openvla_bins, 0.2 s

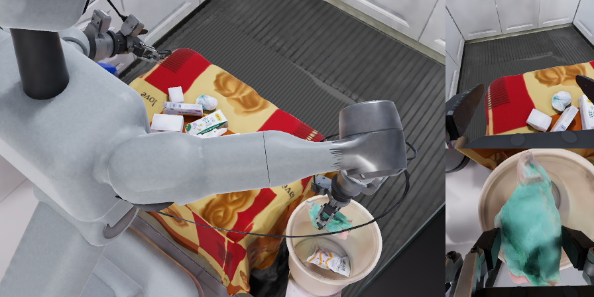R 281 192 1343, -7 57 82, 68 -58 45, 64. L -175 -295 1384, 61 -18 77, 67 63 -38, 100. Camera 1810, 0 -51 -86

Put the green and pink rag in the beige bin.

136 142 141 128 127 124 135 128 128 128 128 128 128 255
